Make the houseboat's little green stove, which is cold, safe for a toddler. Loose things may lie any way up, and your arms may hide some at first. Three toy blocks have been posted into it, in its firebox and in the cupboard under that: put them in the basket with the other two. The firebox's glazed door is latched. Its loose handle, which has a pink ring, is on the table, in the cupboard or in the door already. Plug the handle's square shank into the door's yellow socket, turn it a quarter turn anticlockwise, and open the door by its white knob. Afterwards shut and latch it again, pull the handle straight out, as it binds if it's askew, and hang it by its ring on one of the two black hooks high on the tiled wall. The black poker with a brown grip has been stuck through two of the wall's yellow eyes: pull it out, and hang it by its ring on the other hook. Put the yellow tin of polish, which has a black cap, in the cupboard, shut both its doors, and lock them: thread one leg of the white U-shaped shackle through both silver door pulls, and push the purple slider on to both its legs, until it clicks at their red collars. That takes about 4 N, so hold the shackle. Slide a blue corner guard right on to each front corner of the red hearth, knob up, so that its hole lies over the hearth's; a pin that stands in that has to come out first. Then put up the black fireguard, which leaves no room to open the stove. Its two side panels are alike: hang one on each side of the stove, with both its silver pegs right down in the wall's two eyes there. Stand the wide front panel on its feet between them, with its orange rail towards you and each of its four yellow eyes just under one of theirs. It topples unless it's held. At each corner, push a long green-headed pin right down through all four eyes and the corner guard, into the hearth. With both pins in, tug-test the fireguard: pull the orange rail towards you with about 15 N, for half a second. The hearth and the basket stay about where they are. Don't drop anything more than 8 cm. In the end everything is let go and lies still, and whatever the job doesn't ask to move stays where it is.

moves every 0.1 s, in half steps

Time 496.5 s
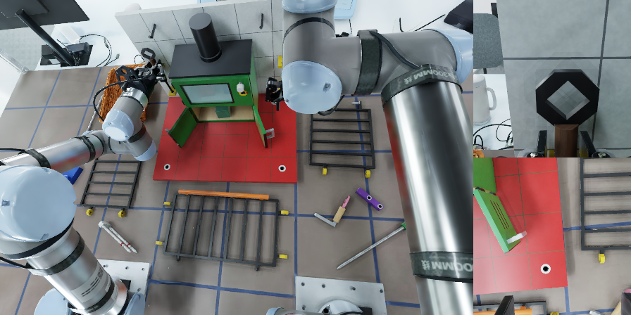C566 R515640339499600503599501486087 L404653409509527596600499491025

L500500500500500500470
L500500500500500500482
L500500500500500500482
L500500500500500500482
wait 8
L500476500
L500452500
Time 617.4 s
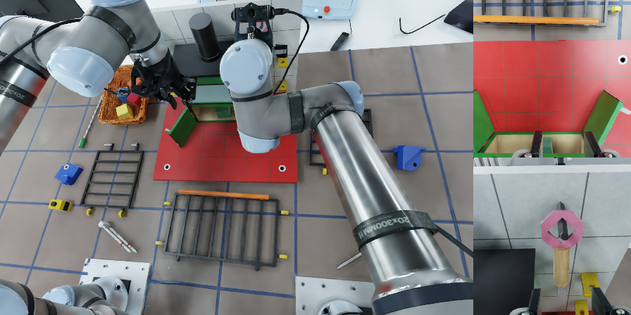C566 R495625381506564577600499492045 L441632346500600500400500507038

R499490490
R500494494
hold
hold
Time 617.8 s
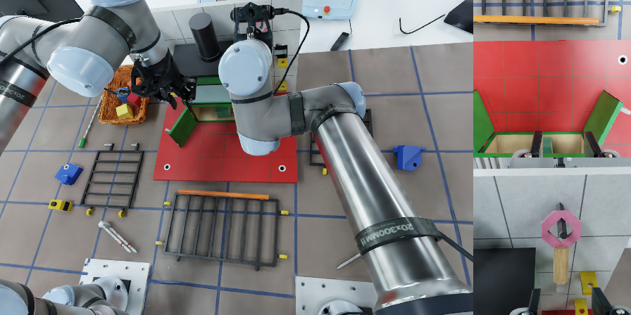C566 R495624379506563577600499492045 L441632346500600500400500507038

hold
R500502504
R500502504
R500502504
R500502504
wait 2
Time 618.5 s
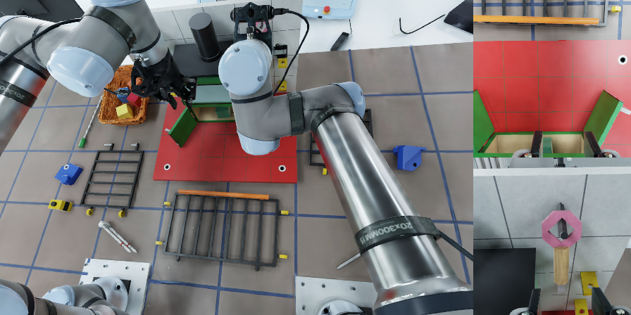C566 R495624380506563577600499492045 L441632346500600500400500507038

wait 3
L502514504508526500500
L506526508516552499500
L511538509524576499508
L513544511528590500508
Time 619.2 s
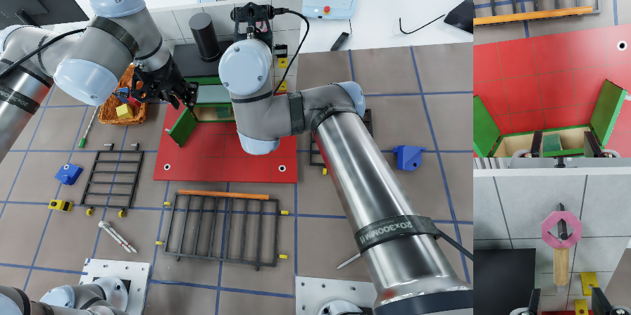C566 R495624380506563577600499492045 L442635347501600505403500524038

L513548513532598502512
L513550513532602506511
L513550513535604510508
L513550513535604512507
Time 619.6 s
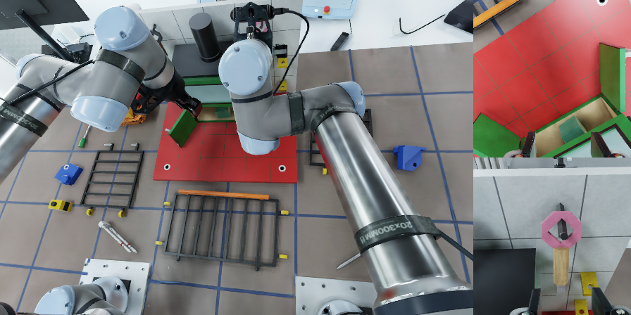C566 R495624380506563577600499492045 L444641348505598517422493562050

L515550513537604516508
L515550513537602518508
L515550513539602522508
L515550513540600526508
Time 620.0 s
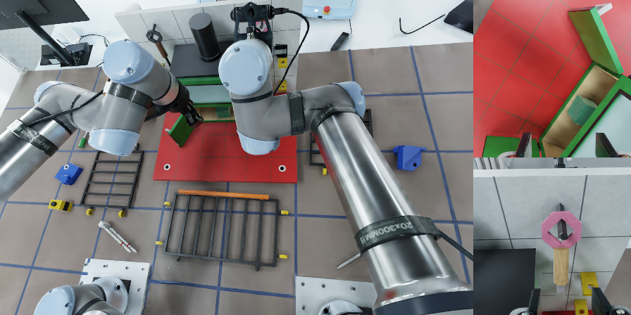C566 R495624380506563577600499492045 L446648350508595530455477586058

L513552513540600528507
L513552513540598532507
L513552513542596533508
L515550513542596537507
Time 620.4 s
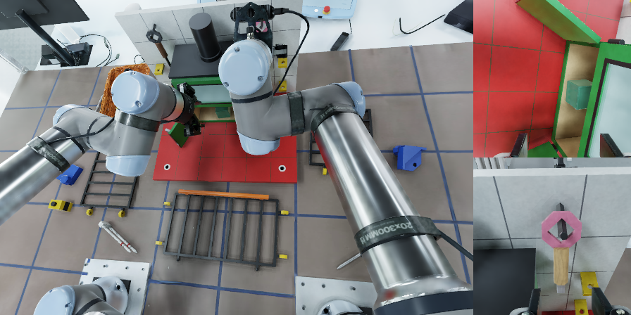C566 R495624380506563577600499492045 L447654352512590542497459591065

L515550513545594541508
L515552513545592543508
L515554513545590547500
L515556513545588549500
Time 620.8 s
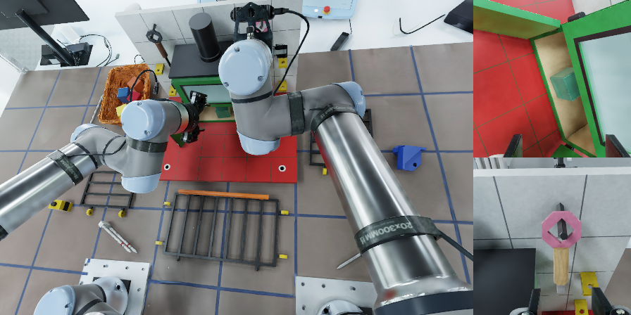C566 R495624380506563577600499492045 L449660354515584553539446575073

L513556513547586551500
L513556513547584553500
L513554513550580557500
L515554513550578559500
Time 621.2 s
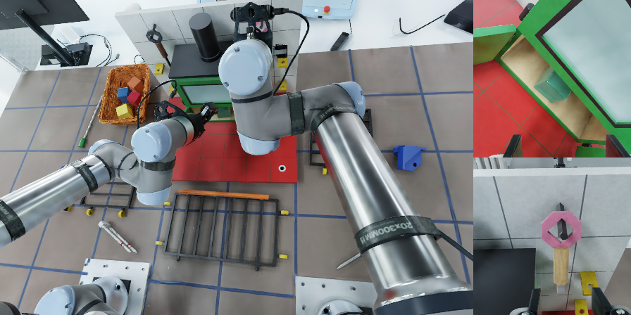C566 R495624380506563577600499492045 L451667356518576563572446544073

L515554513552576563500
L515554513552574565500
L515556513552570567500
L515556513554568569500
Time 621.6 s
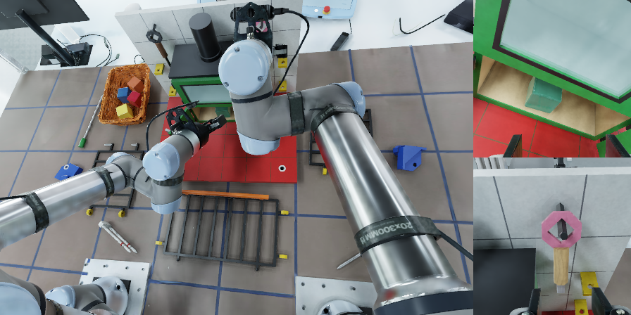C566 R495624380506563577600499492045 L453673357521566572593463507073

L515556513555564571500
L513556513555562573500
L511542509542546556500
L506528506528532538500
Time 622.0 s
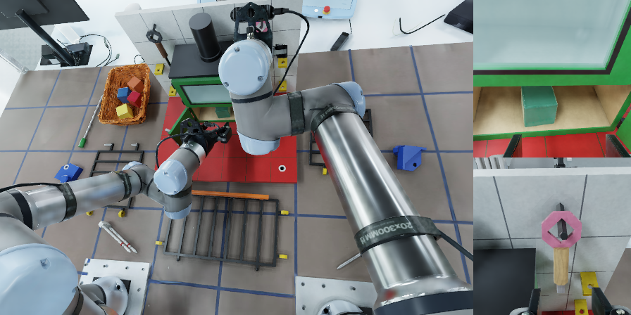C566 R495624380506563577600499492045 L454680359523555580597491478073

L504516504515518523500
L502510502509508511500
L500506500504504506500
hold
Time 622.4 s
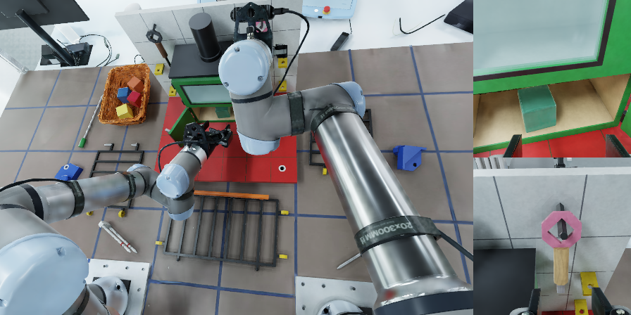C566 R495624380506563577600499492045 L455681359524553581596499472073

hold
hold
hold
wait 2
L500518530500488498500
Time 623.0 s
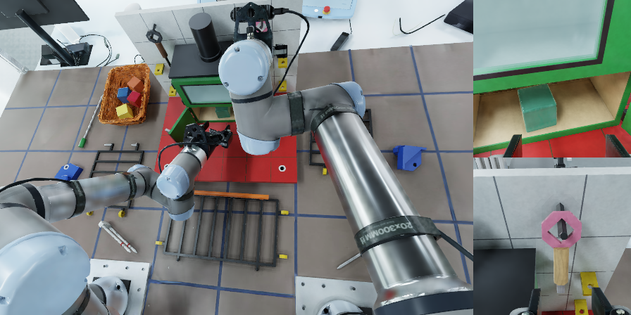C566 R495624380506563577600499492045 L454682359524553582596500472073

L498538560502476498500
L498560598504464498493
L496578625506454498493
L496582630506454498491
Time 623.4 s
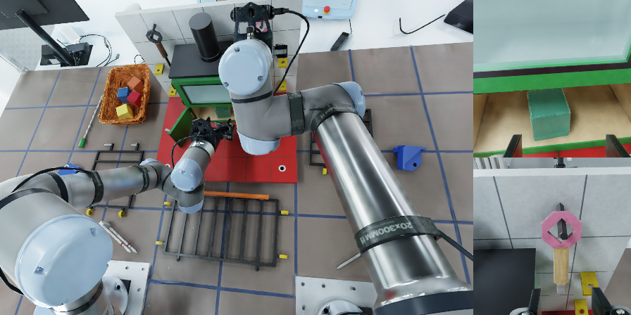C566 R495624380506563577600499492045 L454688369513552585599500485069

L496582628504456498490
L497570610504468500500
L498558594502480500500
L498542568502490500500
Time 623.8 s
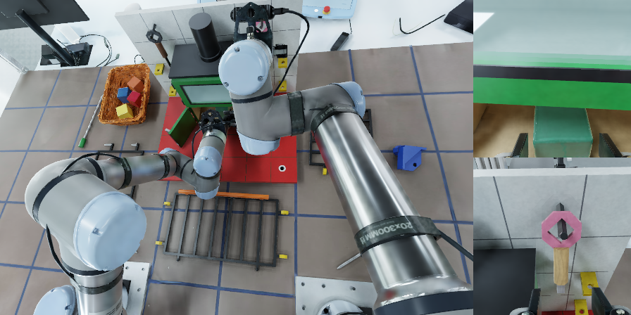C566 R495624380506563577600499492045 L454697383501550586600499499063

L499528546
L498516528
L499508516
L501502510500500500460
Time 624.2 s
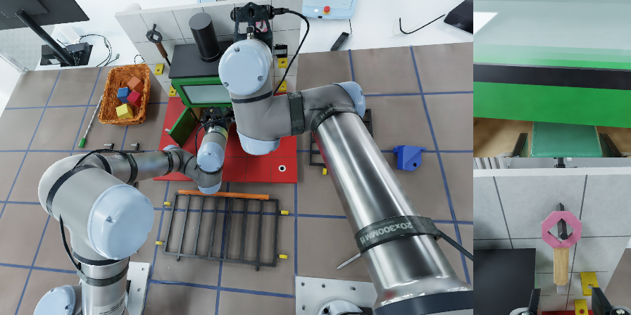C566 R495624380506563577600499492045 L454699387500550587600499501063

L500500506500500500460
L500500504500500500460
hold
L500500502500500500460
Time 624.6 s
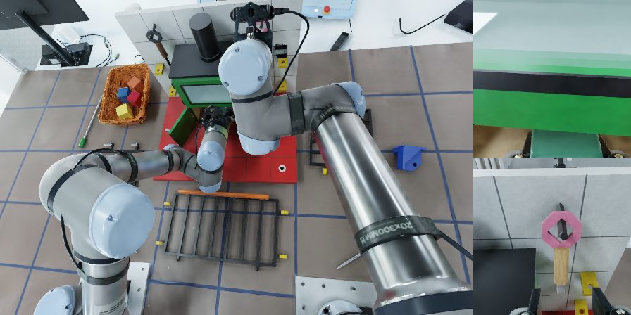C566 R495624380506563577600499492045 L454699388500550587600499501050

L500500500500500500460
L500500500500500500460
hold
L499494490
L499486480
L497482450
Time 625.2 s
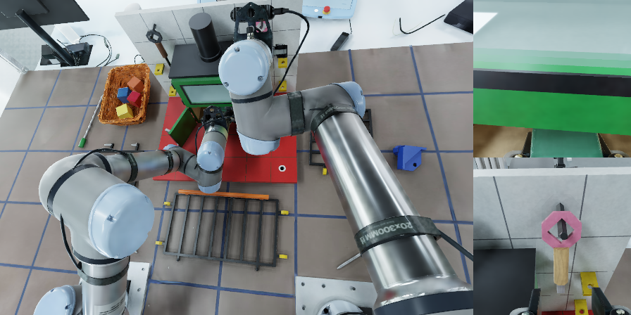C566 R495624380506563577600499492045 L453699387500550586600499501050

L495478422
L494476404
L493478390
L487462385496502502490
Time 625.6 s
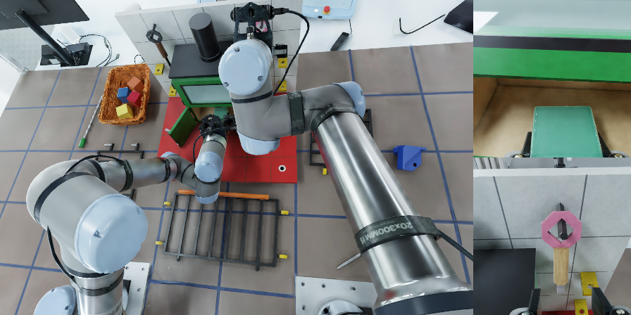C566 R495624380506563577600499492045 L453697377500550586600499501050

L481444381490506507490
L463406386479514515490
L447374391467522522490
L424350407456532531490
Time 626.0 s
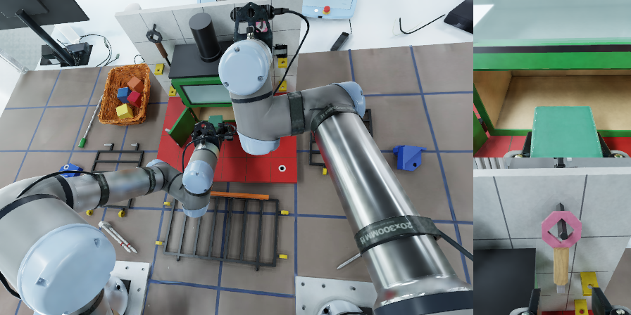C566 R495624380506563577600499492045 L449687364501557582600505495050

L401334422448536535490
L374336448442542540490
L354342469438544542490
L332360501437546544490
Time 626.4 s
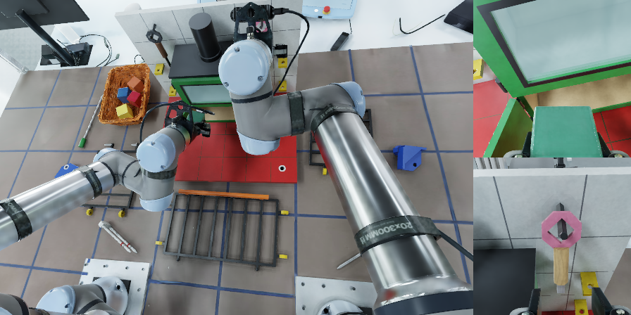C566 R495624380506563577600499492045 L435669358502575566595518476050

L319374525435546544490
L309398552435546542490
L302418569437546542490
L301444585438544540490
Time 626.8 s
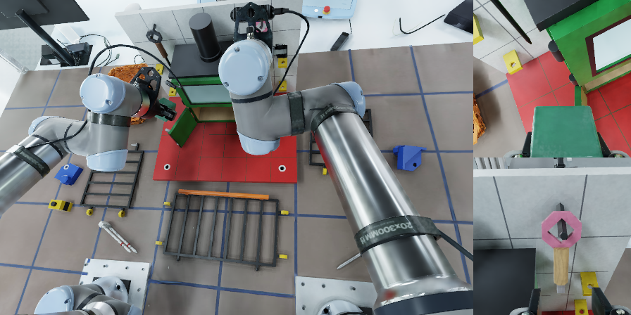C566 R495624380506563577600499492045 L413656364497590543584526453050

L300464597440542540490
L300490605440542538490
L301508611442540538490
L303528613442540538490
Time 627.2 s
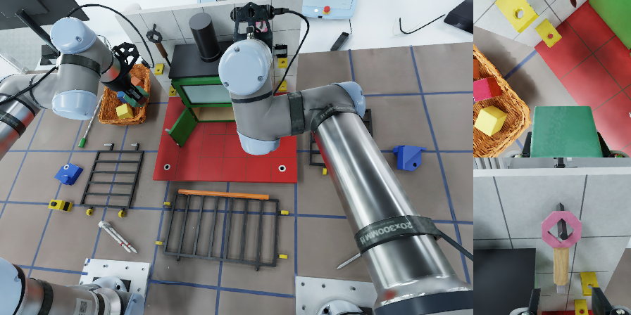C566 R495624380506563577600499492045 L389654376486597521570524433050

L305544612444540538490
L308564608444538538490
L310580606444538538490
L316598598446538537490
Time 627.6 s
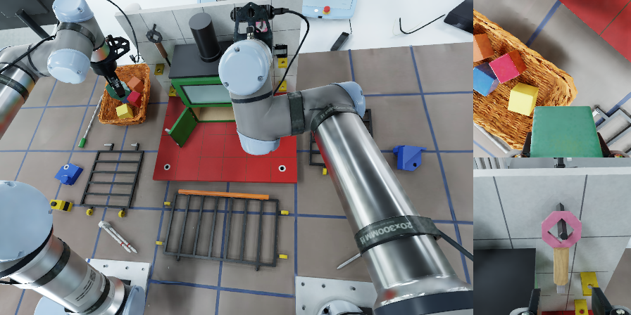C566 R495624380506563577600499492045 L366661390473596502554517418050

L319612591446538537490
L338616576450536533490
L356616563454532531490
L398586542467524522490
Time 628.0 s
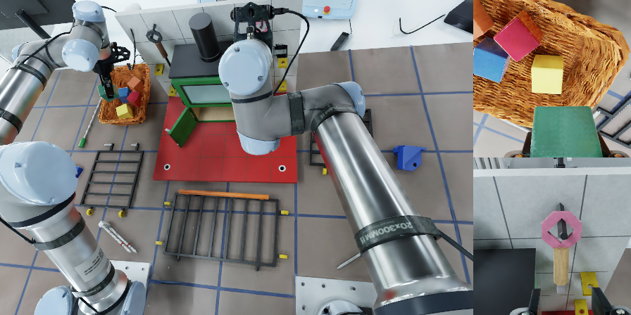C566 R495624380506563577600499492045 L346675399458590487540505408050

L434558526479514515490
L463532514489508509490
L482514507494504504490
L492506504
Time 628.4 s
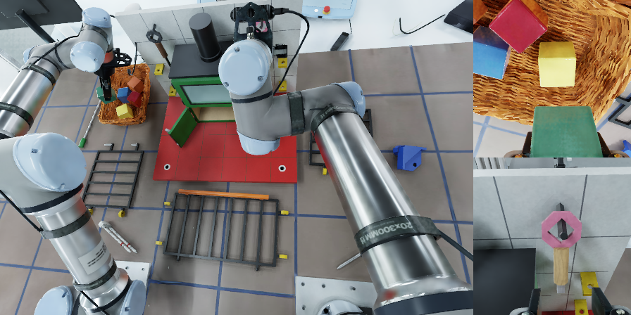C566 R495624380506563577600499492045 L340680402453587483535500406050

L496502502
hold
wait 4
L498518500498498502490
L496538500496496504490
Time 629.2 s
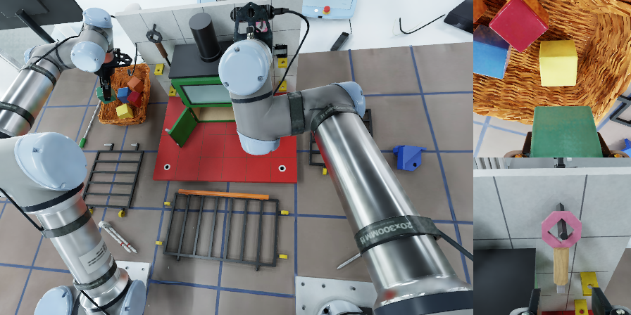C566 R495624380506563577600499492045 L340681402453586482535500406050

L496558500496494506490
L496574500496496506490
L498582500496496504490
L500588498
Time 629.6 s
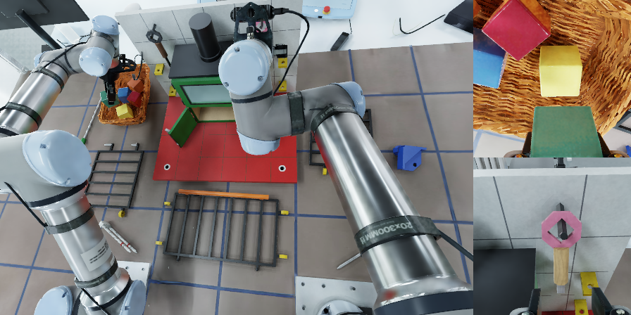C566 R495624380506563577600499492045 L339688402451585480537499407050

L502586498
L502580498
L502568498
L502556498
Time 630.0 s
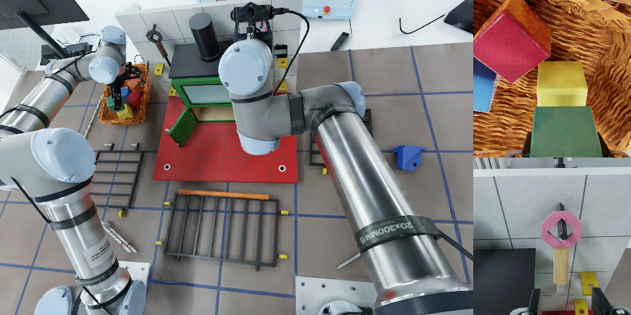C566 R495624380506563577600499492045 L339698402451585479537499407050

L502540500
L502526500
L502516500
L502510498
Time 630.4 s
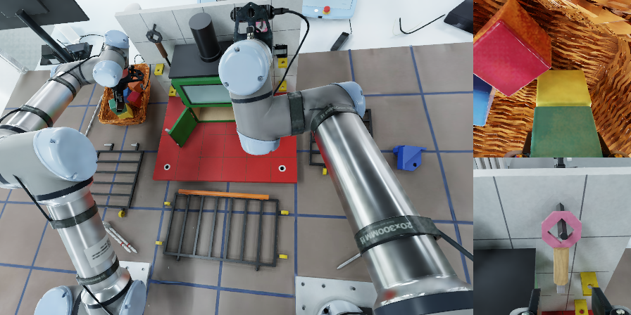C566 R495624380506563577600499492045 L339701402451585479537499407050

L502506498
L502504498
hold
hold
L502502498500500500514
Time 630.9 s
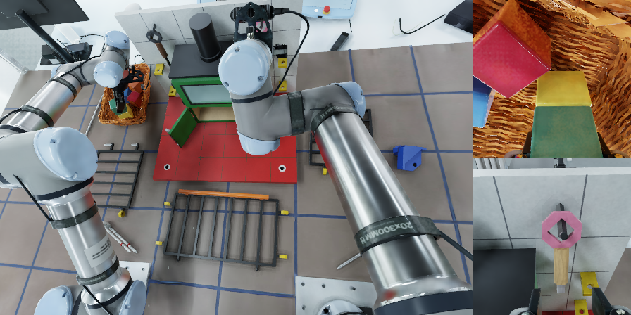C566 R495624380506563577600499492045 L339702402451585479537499407050

L502502498500500500511
L502500500500500500511
L502500500500500500511
L502478500500500500506
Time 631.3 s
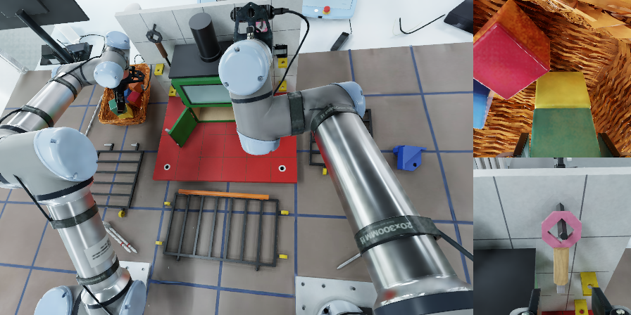C566 R495624380506563577600499492045 L339702402451585479537499407061

L500458500
L500420500
L500384500
L500356502
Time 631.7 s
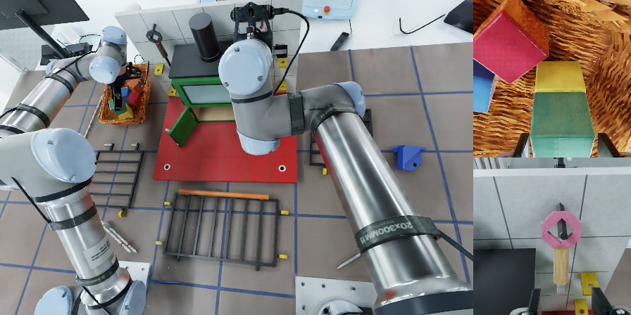C566 R495624380506563577600499492045 L339695402451584479537499407061

L500340500
L500372500
L500408500
L500444500
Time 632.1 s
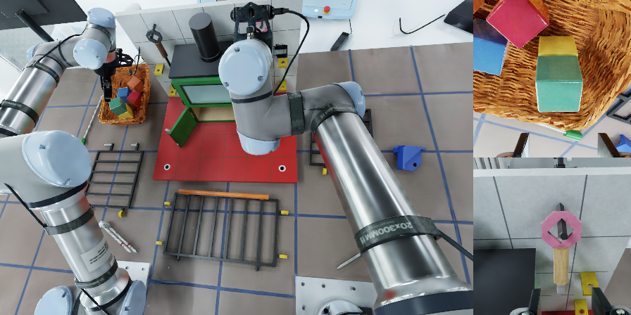C566 R495624380506563577600499492045 L339680402451585479537499407061

L500468500
L500480500
L500486500
L500490500
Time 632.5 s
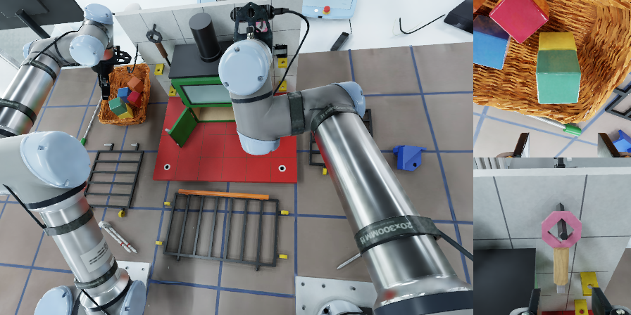C566 R495624380506563577600499492045 L339677402451585479537499407061

L500494500
hold
hold
hold
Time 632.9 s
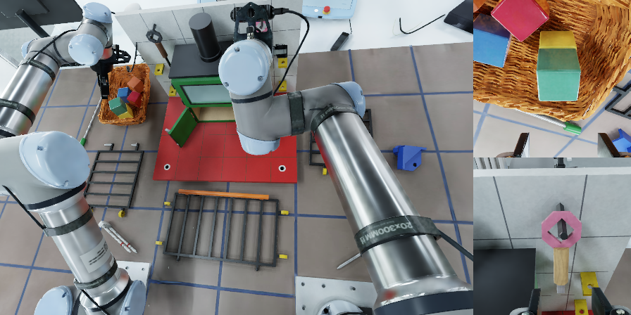C566 R495624380506563577600499492045 L339677402451585479537499407061

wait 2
L502532502509500477500
L504562502517500457500
L506584502524500442507
L506592504528500434507
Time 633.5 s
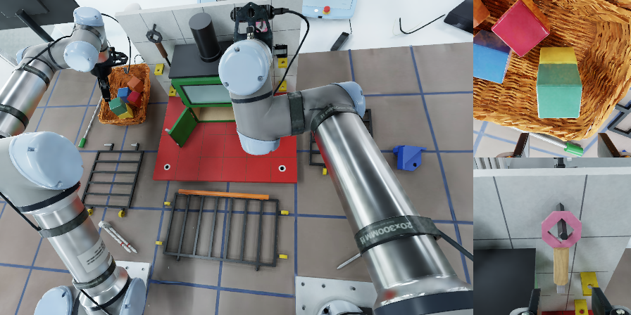C566 R495624380506563577600499492045 L340683402463592484537499407061

L502590502525500446507
L500586502519500457507
L496578498512500473500
L494572496507500484500
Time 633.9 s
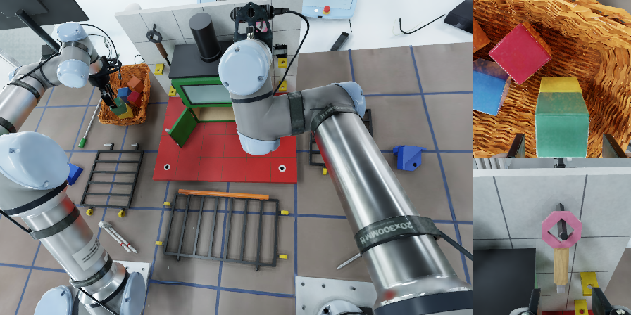C566 R495624380506563577600499492045 L340693402482598493537500407068

L494554496503500492500
L494540496
L496528498
L496520498
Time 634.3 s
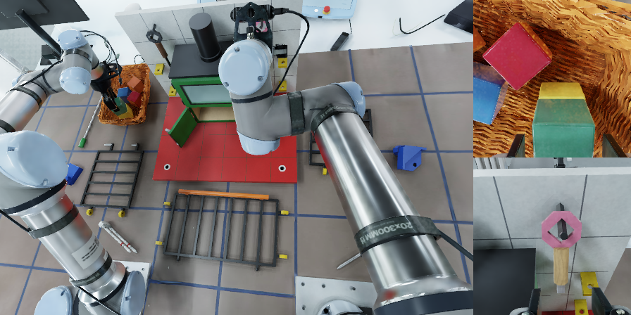C566 R495624380506563577600499492045 L339698402484599494537501407068

L498514498498500500460
L498512498498500500460
L500510498498500500460
L498508498
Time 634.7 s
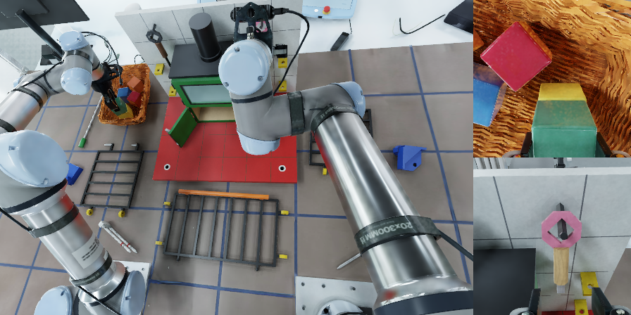C566 R495624380506563577600499492045 L339699402484599494537500407051

L500506498500500500460
L500504498500500500460
L500504498500500500460
L500504498500500500460
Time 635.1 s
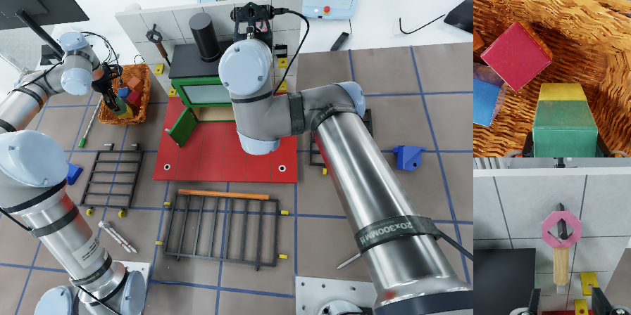C566 R495624380506563577600499492045 L339699402484599494537501407050

L500504498
L500504498
L500504498
L500504498
L514496497498506498490
L528490496498510498490
L552490493498518498490
L576492491498524498490
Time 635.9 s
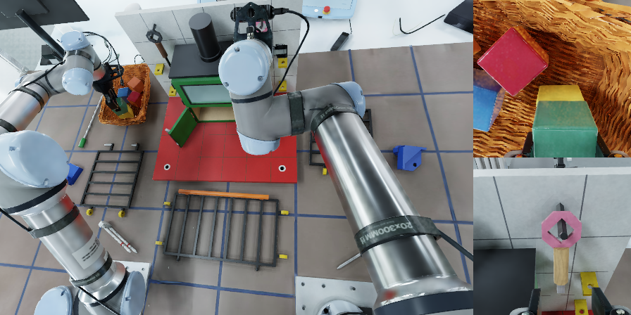C566 R495624380506563577600499492045 L341699402484599494534500406050

L590492492500528500490
L596494492500530500490
L578506493502524500490
L558518496502518500490
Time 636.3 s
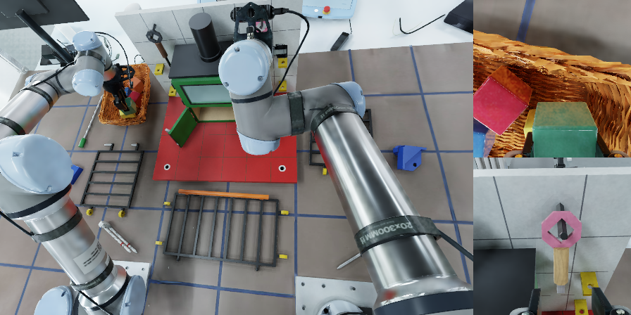C566 R495624380506563577600499492045 L352699401483599496523500403050

L536532498502510500490
L522542497
L512552495
L506562494
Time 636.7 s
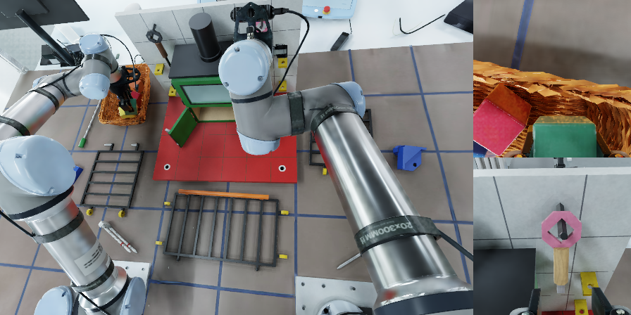C566 R495624380506563577600499492045 L355701401483599498520501402050

L500500500500500500490
hold
L504482500
L504474502
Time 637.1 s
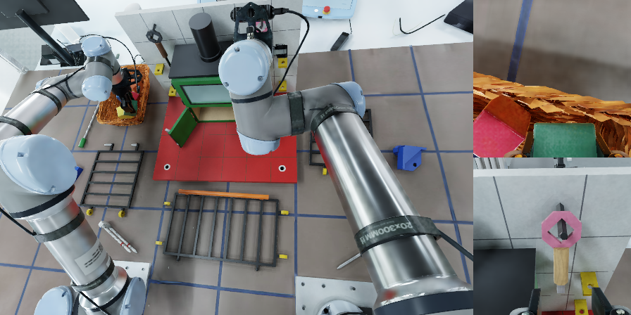C566 R495624380506563577600499492045 L355703401483599497520501402050

L504472502
L502474504
L502478504
L502484504
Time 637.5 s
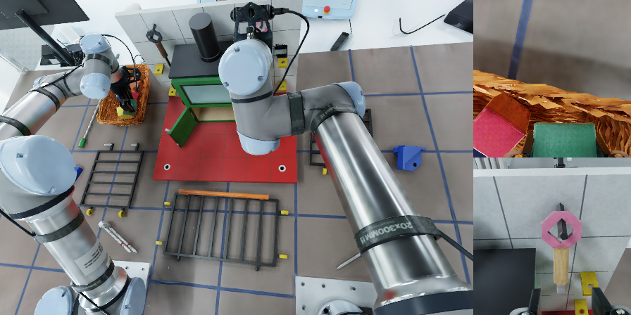C566 R495624380506563577600499492045 L355701401483599497520501402050

L502488502
L500492502
hold
hold
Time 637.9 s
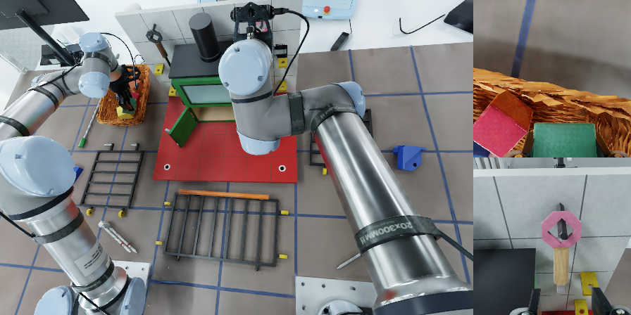C566 R495624380506563577600499492045 L356699402483599498520501402050

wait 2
L500504500
L500502500503504482490
L502500500506508462490
L504498500506510443490
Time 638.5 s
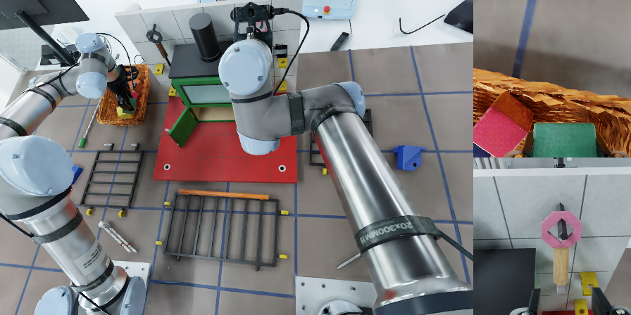C566 R495624380506563577600499492045 L356700402490599499519501402050

L506494500510512433490
L506490500511514427490
L506488500511514425490
L506486500511514423490
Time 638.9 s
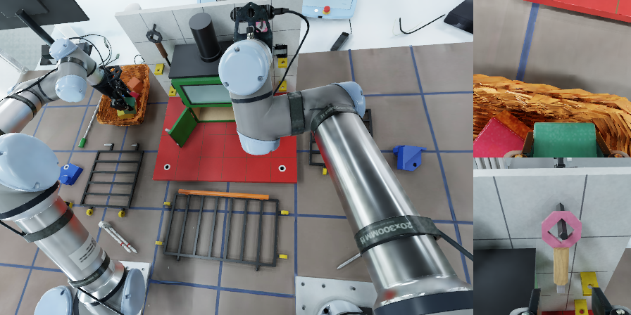C566 R495624380506563577600499492045 L356699402519598502513500401050

L506486500511514423490
L504488500508512441490
L502496500505508460490
L500498502504504476490
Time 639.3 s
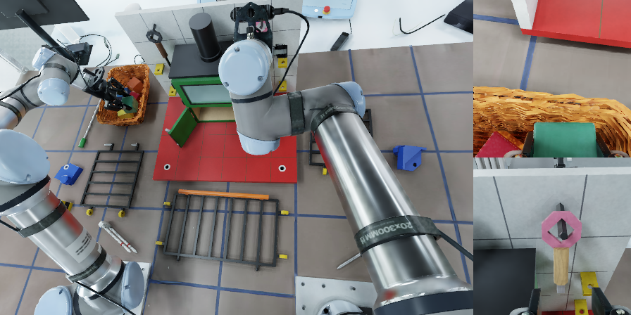C566 R495624380506563577600499492045 L357697402544590504508501400050

L500500502501502488490
L500502500502500494490
hold
hold
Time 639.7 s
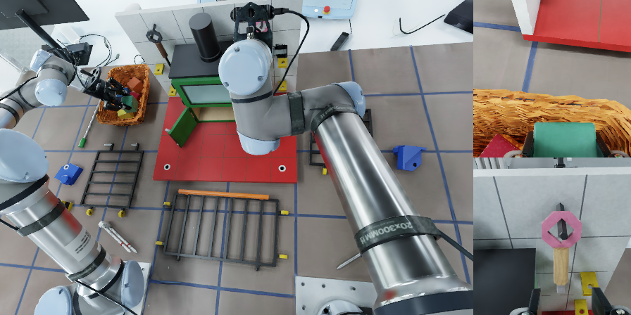C566 R495624380506563577600499492045 L357697402547588505508502400050

L502504500
L502504498
hold
L500504500
